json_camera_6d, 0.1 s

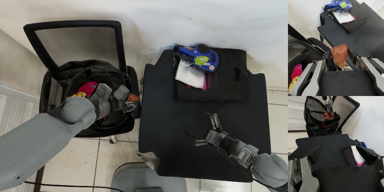R 196 102 709, -64 -45 62, 48 -87 -14, 100. L -45 14 756, 49 -10 86, 72 60 -34, 49. Camera 894, 3 -21 -98
{"right": {"position": [0.196, 0.102, 0.709], "rotation": [-0.597, -0.206, -0.775, 0.478, -0.868, -0.138], "gripper": 0.100}, "left": {"position": [-0.045, 0.014, 0.756], "rotation": [0.487, -0.790, -0.373, 0.721, 0.605, -0.339], "gripper": 0.049}}

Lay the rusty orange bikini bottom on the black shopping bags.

{"right": {"position": [0.187, 0.097, 0.713], "rotation": [-0.604, -0.189, -0.774, 0.459, -0.876, -0.144], "gripper": 0.100}, "left": {"position": [-0.029, 0.019, 0.759], "rotation": [0.477, -0.798, -0.368, 0.725, 0.594, -0.349], "gripper": 0.047}}
